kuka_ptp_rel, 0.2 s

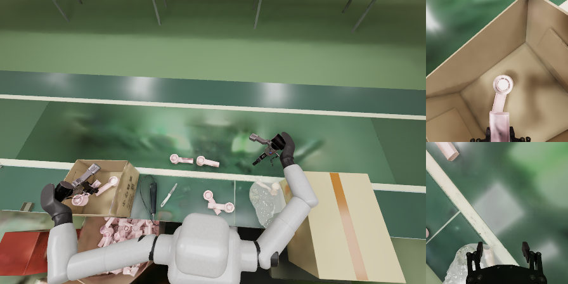R joints 90 43 -105 -55 38 48 73, 505 -305 136, -7 28 -96, 73 -64 -24, 71. L joints -75 108 85 -76 -22 22 -64, 271 695 190, 30 8 -95, -53 -82 -23, 33. Camera 72 -28 1256, 44 2 -90, 5 -100 0

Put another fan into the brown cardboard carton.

L: PTP_REL {A1 5.62, A2 -3.30, A3 0.74, A4 4.94, A5 -4.38, A6 -3.57, A7 1.92}
L: GRIP(0.0)
